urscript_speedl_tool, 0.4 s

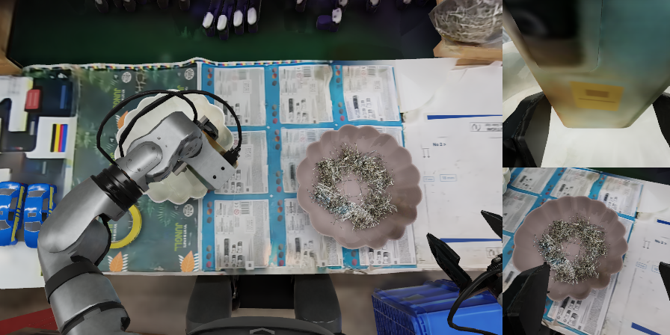R 276 493 14, -33 58 74, 93 5 37, 80. L -122 651 169, -1 99 12, -70 8 -71, 75. Camera 697, -3 98 20, 100 3 0

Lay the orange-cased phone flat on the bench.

speedl(in_tool([0.000, 0.000, 0.000, 0.00, 0.00, 0.00]), a=5) # right
rq_move(0) # right
speedl(in_tool([-0.006, -0.001, -0.031, 0.02, 0.03, 0.11]), a=5) # left
rq_move(147) # left
